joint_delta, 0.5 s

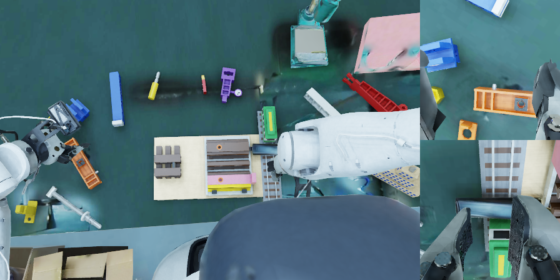R joints 35 -74 -62 -112 -92 -35 -6, 322 -147 124, 0 -1 -100, 5 100 -1, 26. L joints 86 -46 -99 -99 61 -57 -39, 442 362 193, 53 -43 -73, -80 -54 -27, 67. Camera 170 52 1050, 26 -2 -97, -7 -100 0

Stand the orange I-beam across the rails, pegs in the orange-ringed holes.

R500500501498500501499499 L359700784591694495828499
